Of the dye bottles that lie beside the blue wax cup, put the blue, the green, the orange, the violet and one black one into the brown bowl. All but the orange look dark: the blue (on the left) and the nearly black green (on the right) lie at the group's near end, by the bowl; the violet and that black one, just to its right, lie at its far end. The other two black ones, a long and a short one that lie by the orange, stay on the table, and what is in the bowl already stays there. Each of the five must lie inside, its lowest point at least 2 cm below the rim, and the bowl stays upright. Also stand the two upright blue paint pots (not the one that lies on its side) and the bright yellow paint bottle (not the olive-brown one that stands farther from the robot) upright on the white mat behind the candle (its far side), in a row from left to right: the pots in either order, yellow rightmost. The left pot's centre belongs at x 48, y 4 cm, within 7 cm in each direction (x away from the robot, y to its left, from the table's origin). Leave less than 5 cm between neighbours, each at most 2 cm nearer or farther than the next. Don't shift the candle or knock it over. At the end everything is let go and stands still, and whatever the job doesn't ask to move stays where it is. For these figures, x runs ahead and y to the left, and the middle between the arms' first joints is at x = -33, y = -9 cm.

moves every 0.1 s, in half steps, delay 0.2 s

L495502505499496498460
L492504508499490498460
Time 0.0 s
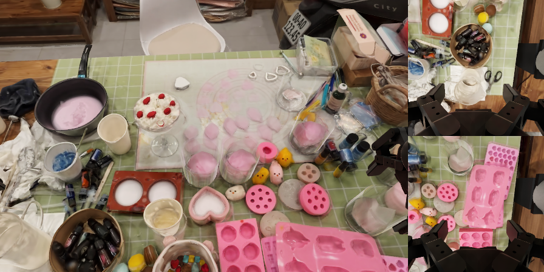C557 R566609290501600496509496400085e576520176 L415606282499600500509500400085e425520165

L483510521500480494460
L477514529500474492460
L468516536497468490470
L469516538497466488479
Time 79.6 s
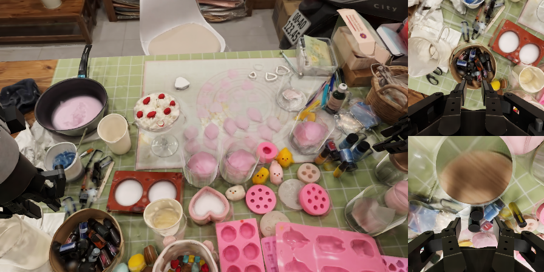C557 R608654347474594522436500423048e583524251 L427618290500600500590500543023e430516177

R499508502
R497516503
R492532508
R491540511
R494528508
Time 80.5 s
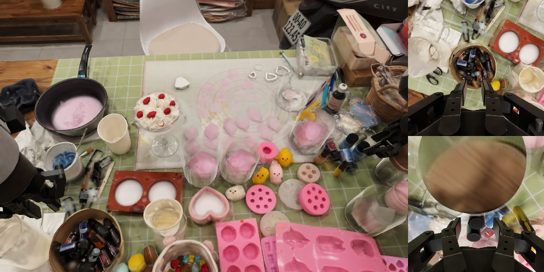C557 R606663349473594522436500423048e584528257 L427618290500600500590500543023e430516177

R499508504
R497504503
R497510503
R495516505
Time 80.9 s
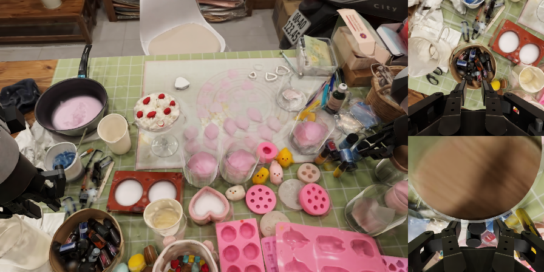C557 R605666350473594522436500423048e584530260 L427618290500600500590500543023e430516177

R497514505
R499506504
R501502502
R501502502500498500460
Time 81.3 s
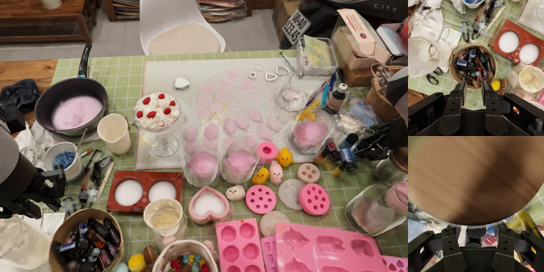C557 R604669350474594522436500423048e584531261 L427618290500600500590500543023e430516177

R498502501500498500460
R498500501500500500460
R500500500500500500464
R500500500500500500472
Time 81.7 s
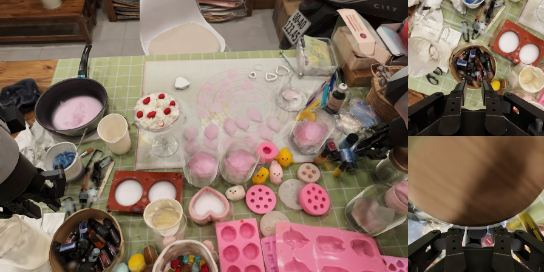C557 R604669351473594522437500423028e584531261 L427618290500600500590500543023e430516177

R500500500500500500472
R500500500500500500472
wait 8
R501492498
R505482496
R503458489500496500490
R499442482498492501490
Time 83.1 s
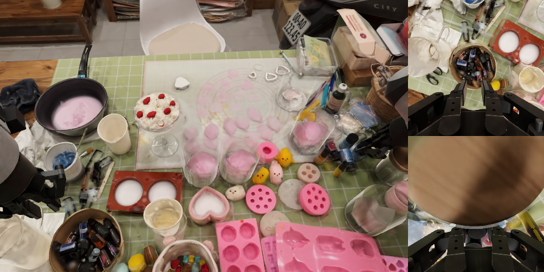C557 R605668351474594522437500423028e584530259 L427618290500600500590500543023e430516177

R480426474498484501490
R465422472498476499490
R448420471499470498490
R445418467500466500490
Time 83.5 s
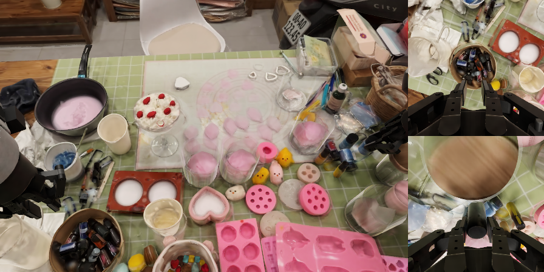C557 R601654347471594518447500415028e582524250 L427618290500600500590500543023e430516177

R443430474498472501490
R444438486498480501490
R441462506498492501490
R441476519
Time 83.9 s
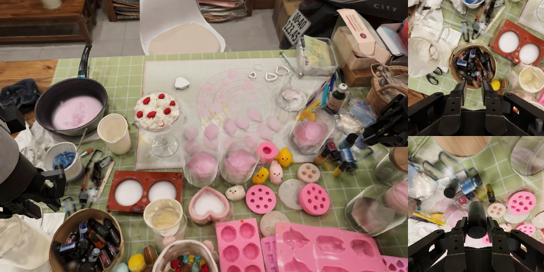C557 R590638342468594512466500406028e579518239 L427618290500600500590500543023e430516177

R443488528500506500490
R443490533499510498490
R441492535499510498490
R443492535500510500490
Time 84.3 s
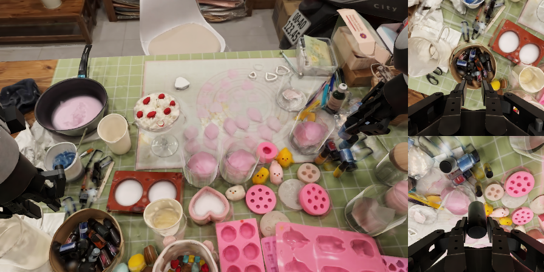C557 R577634347468594513463500407028e577518238 L427618290500600500590500543023e430516177

R446492536500510500490
R443492535500510500490
R441496535500508500490
R443500535
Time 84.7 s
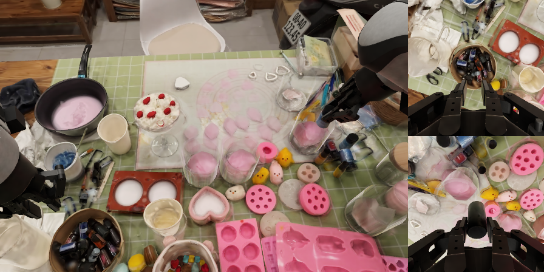C557 R564632355469594515456500410028e574519241 L427618290500600500590500543023e430516177

R445508534
R446514536499498498490
R444518536499494498490
R446518536500494500490
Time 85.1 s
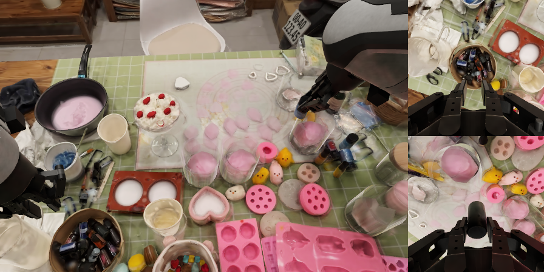C557 R552633362470594515456500410028e571521247 L427618290500600500590500543023e430516177

R446518538498494501490
R446518536500494500490
R444518536500492500490
R443518535500494500490
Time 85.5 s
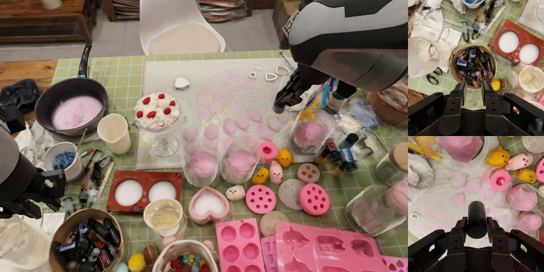C557 R540637369469594513460500408028e568526255 L427618290500600500590500543023e430516177

R446518536498494501490
R444518536498492501490
R444518536500492500490
R446518536500494500490
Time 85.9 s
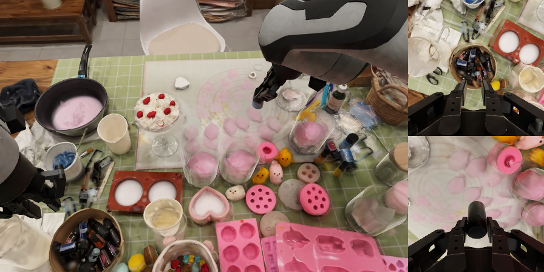C557 R528641376468594512466500406028e564532263 L427618290500600500590500543023e430516177

R444520530500496500490
R442518529498496501490
R440520523
R439520521
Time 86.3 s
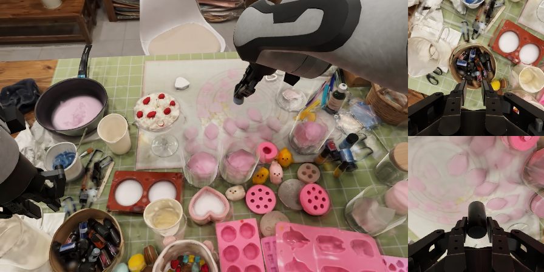C557 R516646382467594511469500405028e560540269 L427618290500600500590500543023e430516177

R439522519
R437522520
R437522520
R439522519
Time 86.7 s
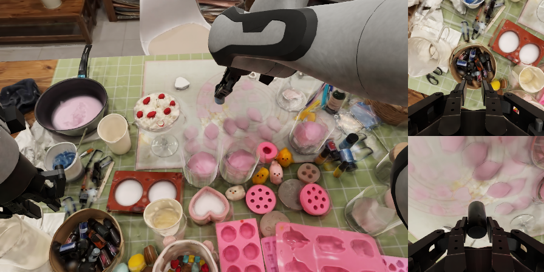C557 R503650386467594510470499405028e555548274 L427618290500600500590500543023e430516177

R439522519
R439522519
R438522517
R438522517
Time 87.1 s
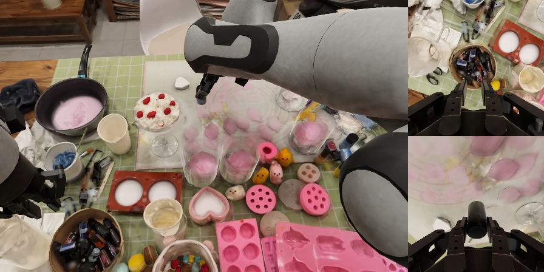C557 R489655390466594510470499405028e549557278 L427618290500600500590500543023e430516177

R439522519
R439522519
R445522517
R452518515
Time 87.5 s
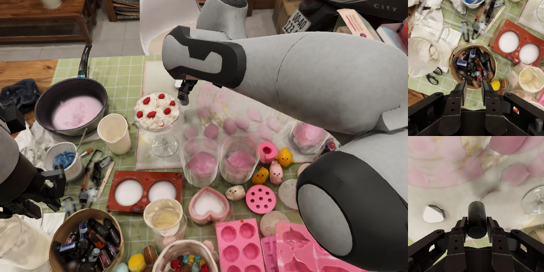C557 R476660393466594510470499405028e543569281 L427618290500600500590500543023e430516177

R466514512
R477514508
R481514505
R483516505
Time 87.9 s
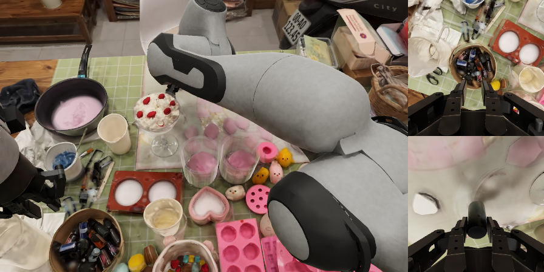C557 R469664395466594510470499405028e539581283 L427618290500600500590500543023e430516177

R485512504
R490506503
R494506500
R494510500
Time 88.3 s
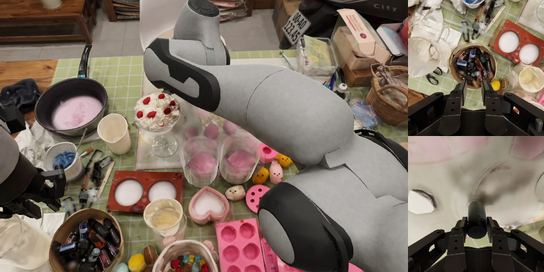C557 R466667396466594510470499405028e538588283 L427618290500600500590500543023e430516177

R492514500
R494510500
R496504499
R498502499
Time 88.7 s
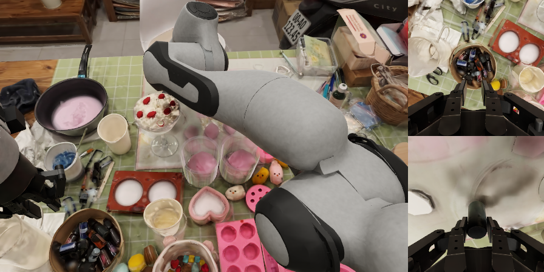C557 R465669397466594510470499405028e537592283 L427618290500600500590500543023e430516177

R498502499
R498504499
R498502499501498498520
R497502497501498498520
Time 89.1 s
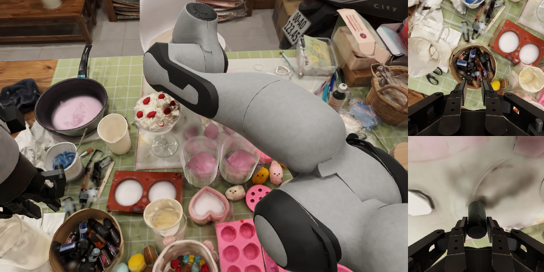C557 R465669397466594510470499405028e537593283 L427618290500600500590500543023e430516177

R497502497499500498520
R499500498500500500513
R500498500500500500505
hold
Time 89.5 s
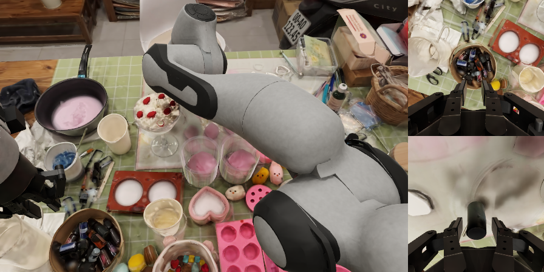C557 R465669397467594510470500405048e537593283 L427618290500600500590500543023e430516177

hold
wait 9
R502490499
R502480499
R511458495
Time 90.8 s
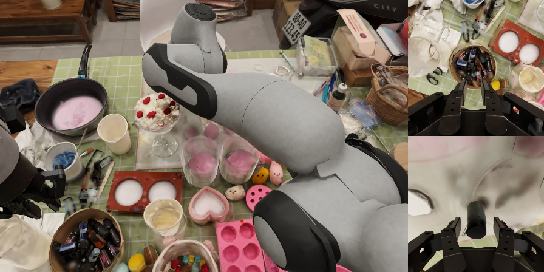C557 R465669396467594510470500405048e537590283 L427618290500600500590500543023e430516177

R519448495
R535448492500496500500
R545458490501494502500
R556472486501494504500
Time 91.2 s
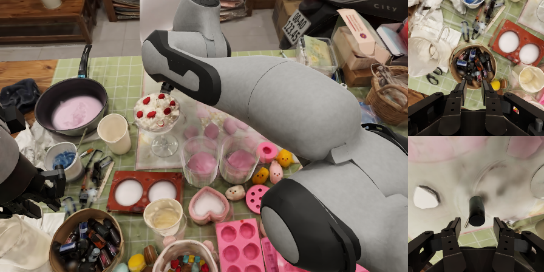C557 R469658396467594510470500404048e539579283 L427618290500600500590500543023e430516177

R561476487501494504500
R563478487501494504500
R560480485501494504500
R560478483501494504500
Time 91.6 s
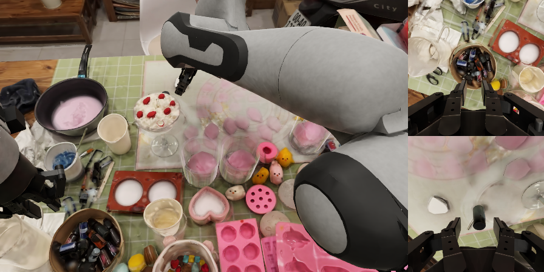C557 R482652394465593509474500403048e546564281 L427618290500600500590500543023e430516177

R560476485501494502500
R561476487501494504500
R560478485501494504500
R560478483501494504500
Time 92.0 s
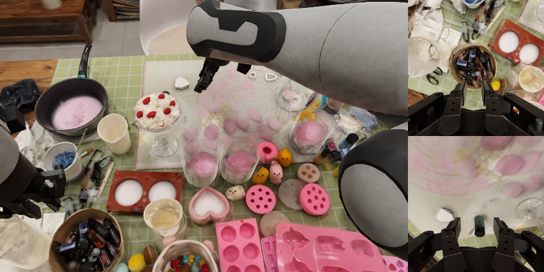C557 R495647392463593508477500403048e553554278 L427618290500600500590500543023e430516177

R558476486501494502500
R558476484501494504500
R558478484501494504500
R561482481501494502500
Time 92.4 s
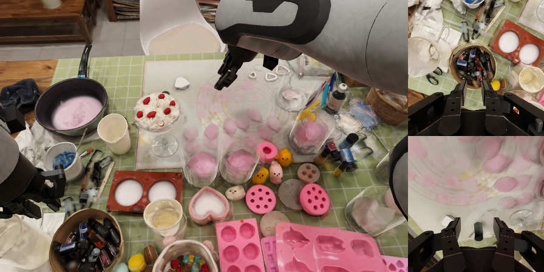C557 R509642390461592507481500402048e560547275 L427618290500600500590500543023e430516177

R559484480
R558486478
R560490475
R561492473
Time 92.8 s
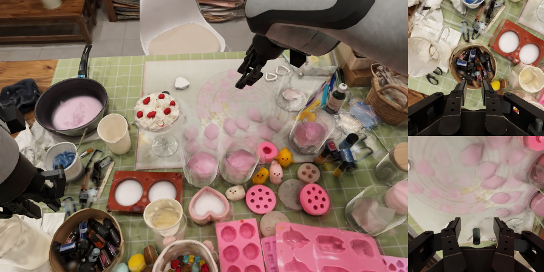C557 R522638387461592506483500401048e566541272 L427618290500600500590500543023e430516177

R561492473
R561490473
R561490475
R561492475
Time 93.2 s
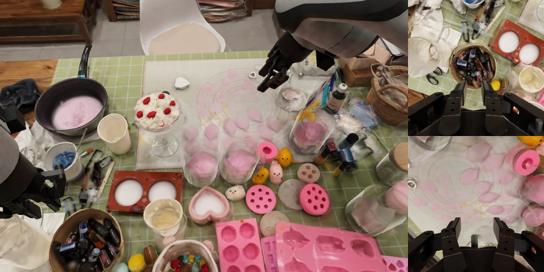C557 R536637382461592506483500401048e571536267 L427618290500600500590500543023e430516177

R561494475
R561492473
R559490473
R559490473
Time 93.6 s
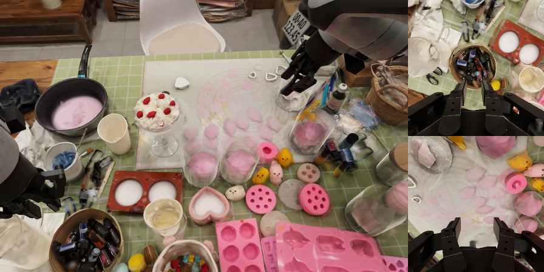C557 R550635377460592506483500401048e575532263 L427618290500600500590500543023e430516177

R560494475
R560502475
R558506476
R555518474
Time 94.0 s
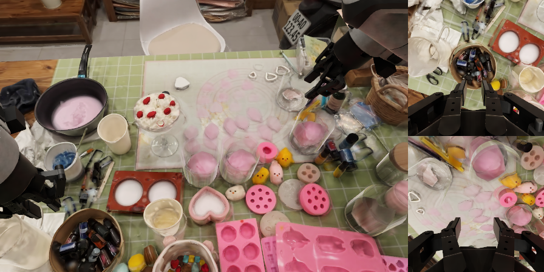C557 R564633372460592506483499401048e578529259 L427618290500600500590500543023e430516177

R553526475
R553532475
R552532477
R552534477
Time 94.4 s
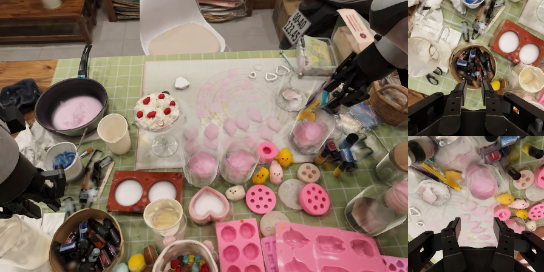C557 R576638367460592506483499401048e582528258 L427618290500600500590500543023e430516177

R552536477
R552536479
R552534479
R548532480
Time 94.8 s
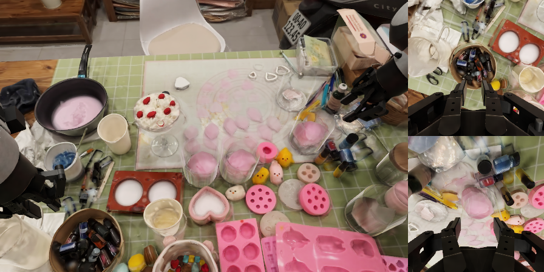C557 R588645362460592506483499401048e585529258 L427618290500600500590500543023e430516177

R541528482
R530520488
R523516492
R519514493
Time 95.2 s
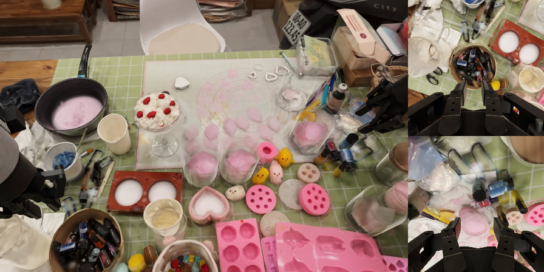C557 R598651358460592506483499401048e588530259 L427618290500600500590500543023e430516177

R517514493
R513512494
R511510495
R507508496
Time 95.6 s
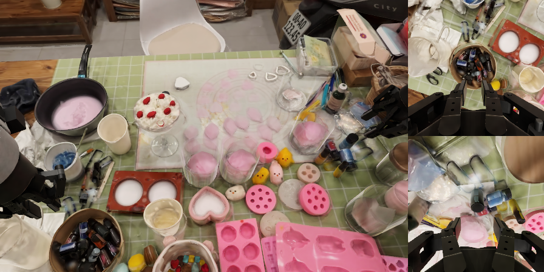C557 R602653357460592506483499401048e590531259 L427618290500600500590500543023e430516177

R507508496
R507508496
R509510495
R505506496
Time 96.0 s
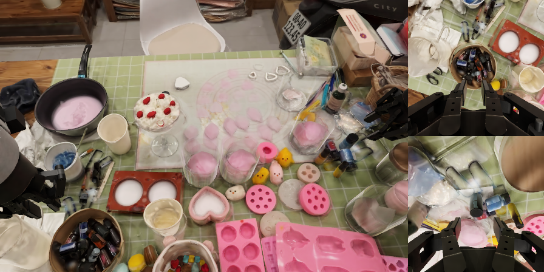C557 R604654356460592506483499401048e590531260 L427618290500600500590500543023e430516177

hold
R496502501
R496502501
hold
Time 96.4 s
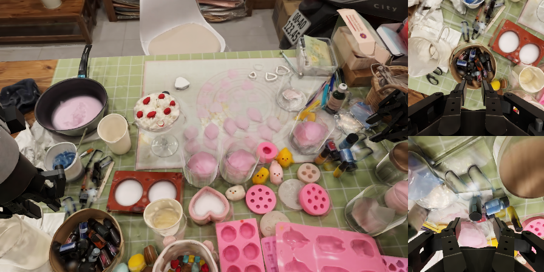C557 R605655356460592506483499401048e591532260 L427618290500600500590500543023e430516177

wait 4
R496506501
R494514502501498502500
R487530504
R485538506
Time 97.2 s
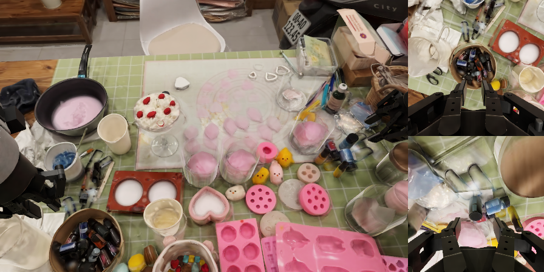C557 R604656356460591506484500401048e591532261 L427618290500600500590500543023e430516177

R489526505500498500500
R491518505
R493516504
R491524505
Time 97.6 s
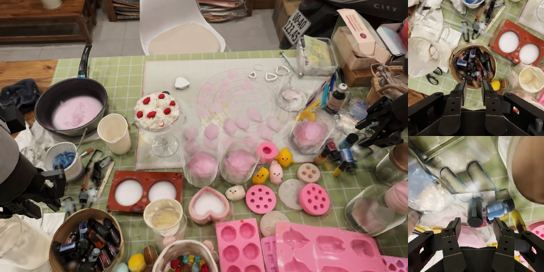C557 R601662356460591506485500401048e591535263 L427618290500600500590500543023e430516177

R491522505
R495508504
R497504503
R497510503
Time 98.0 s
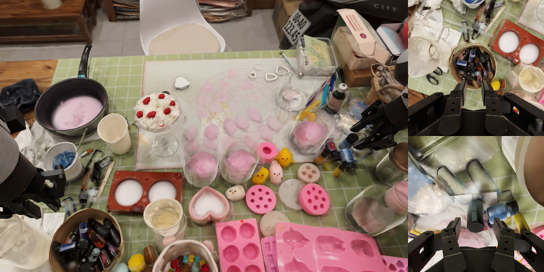C557 R599666357459591506485500401048e591536265 L427618290500600500590500543023e430516177

R494514502
R495512504
R497506503
R499504502
